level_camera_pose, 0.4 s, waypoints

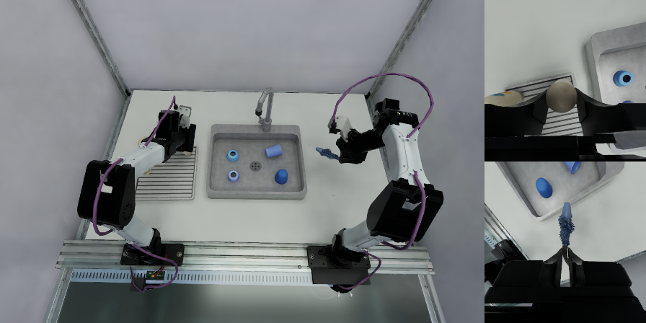R 335 748 449, -48 84 25, 48 1 88, 11. L -213 836 573, 12 68 73, 98 3 -19, 52. Camera 931, 1 86 50, 100 -1 0
R584687362452584525548501588011 L447709393512568573598503481052

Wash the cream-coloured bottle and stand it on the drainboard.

R584687362452584525547501588000 L447711394513569571598502481010
